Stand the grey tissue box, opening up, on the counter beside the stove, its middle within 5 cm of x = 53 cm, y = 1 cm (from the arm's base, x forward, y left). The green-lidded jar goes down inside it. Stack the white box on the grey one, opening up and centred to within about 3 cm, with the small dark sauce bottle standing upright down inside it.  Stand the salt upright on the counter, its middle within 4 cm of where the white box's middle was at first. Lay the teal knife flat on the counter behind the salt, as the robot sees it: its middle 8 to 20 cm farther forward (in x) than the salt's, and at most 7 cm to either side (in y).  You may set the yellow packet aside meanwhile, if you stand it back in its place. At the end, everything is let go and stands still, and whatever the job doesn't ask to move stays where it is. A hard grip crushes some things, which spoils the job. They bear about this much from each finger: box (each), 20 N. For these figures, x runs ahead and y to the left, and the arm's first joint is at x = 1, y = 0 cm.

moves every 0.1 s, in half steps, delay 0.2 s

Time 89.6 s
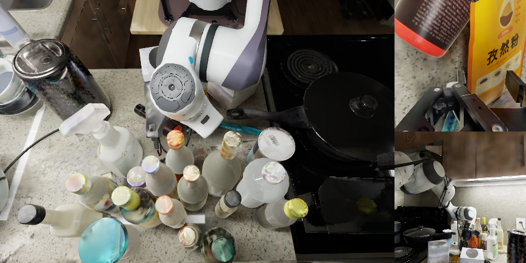C563 R501641342507590544494457590055e523524415

R503504490
R504504492
R505504494
R504502495
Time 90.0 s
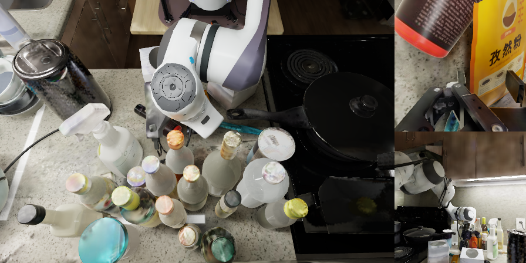C563 R501641341507590542494458590055e523524415

hold
hold
hold
hold
